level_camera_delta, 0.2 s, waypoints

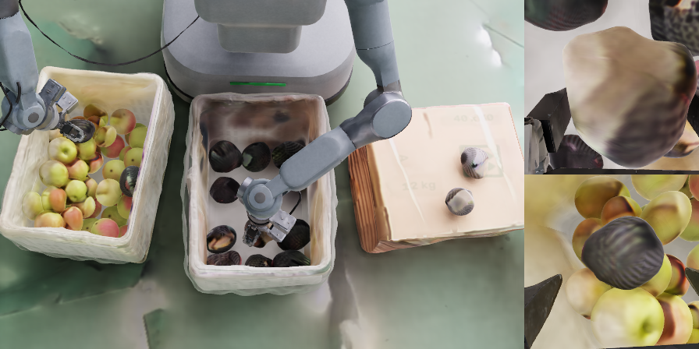R -497 1710 756, 12 96 25, 81 5 -59, 101. L 23 1807 484, -2 100 -1, -54 -2 -84, 77. Camera 1924, 2 94 34, 100 -2 0

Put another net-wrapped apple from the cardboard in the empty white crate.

R500500500500500500501 L501507501500500500489
